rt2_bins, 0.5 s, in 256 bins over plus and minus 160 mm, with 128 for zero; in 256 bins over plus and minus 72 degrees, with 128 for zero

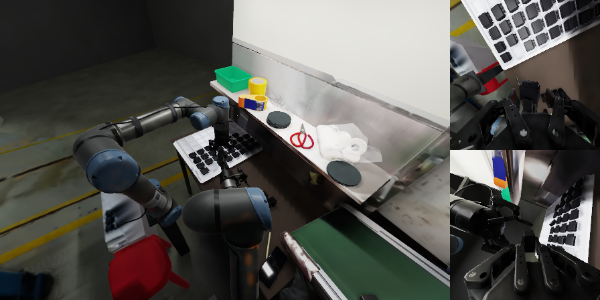R 408 241 257, 39 92 0, 32 -14 -94, 25. L 416 259 267, -4 -9 -100, 92 -38 0, 70. Camera 74 -312 972, 37 59 -71, 85 -53 0

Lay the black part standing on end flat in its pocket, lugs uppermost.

0 128 128 129 137 149 129 255 128 127 129 133 125 128 90
